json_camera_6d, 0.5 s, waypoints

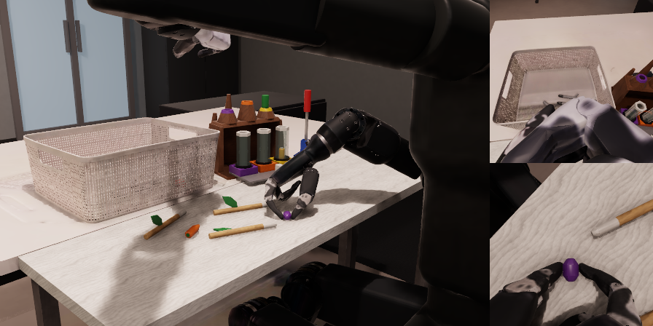R 80 103 908, -2 96 -26, -100 -1 4, 14, tips 7 98 169, 8 137 178, -12 101 122, -23 102 122, -37 101 124. L -101 -201 882, -51 40 76, 77 -18 61, 38, tips 29 104 164, 31 166 168, 30 111 106, 50 114 101, 65 118 97. Camera 357, 0 -96 -28
{"right": {"position": [0.080, 0.103, 0.908], "rotation": [-0.041, -0.263, -0.964, -0.999, -0.006, 0.044], "gripper": 0.014, "thumb": [0.007, 0.098, 0.169], "index": [0.008, 0.137, 0.178], "middle": [-0.012, 0.101, 0.122], "ring": [-0.023, 0.102, 0.122], "little": [-0.037, 0.101, 0.124]}, "left": {"position": [-0.101, -0.201, 0.882], "rotation": [-0.379, -0.900, 0.215, 0.771, -0.179, 0.611], "gripper": 0.038, "thumb": [0.029, 0.104, 0.164], "index": [0.031, 0.166, 0.168], "middle": [0.030, 0.111, 0.106], "ring": [0.050, 0.114, 0.101], "little": [0.065, 0.118, 0.097]}}

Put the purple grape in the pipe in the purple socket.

{"right": {"position": [0.078, 0.074, 0.899], "rotation": [-0.036, -0.261, -0.965, -0.999, -0.015, 0.042], "gripper": 0.012, "thumb": [0.007, 0.098, 0.169], "index": [0.008, 0.138, 0.178], "middle": [-0.012, 0.101, 0.122], "ring": [-0.023, 0.102, 0.122], "little": [-0.037, 0.101, 0.124]}, "left": {"position": [-0.101, -0.201, 0.882], "rotation": [-0.378, -0.900, 0.216, 0.771, -0.177, 0.611], "gripper": 0.038, "thumb": [0.029, 0.105, 0.163], "index": [0.031, 0.165, 0.168], "middle": [0.030, 0.111, 0.106], "ring": [0.050, 0.114, 0.101], "little": [0.065, 0.118, 0.097]}}
